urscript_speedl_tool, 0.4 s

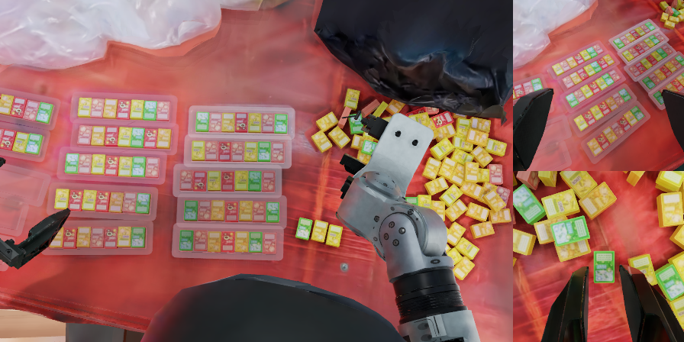R 152 776 165, 23 90 38, 86 -1 -51, 21. L -225 618 119, 51 59 62, 79 -5 -61, 82. Camera 799, 0 98 22, 100 0 0

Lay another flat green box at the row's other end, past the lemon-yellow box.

speedl(in_tool([-0.008, -0.002, 0.016, 0.00, 0.00, 0.00]), a=5) # right
rq_move(186) # right
speedl(in_tool([0.000, 0.000, 0.000, 0.00, 0.00, 0.00]), a=5) # left
rq_move(0) # left
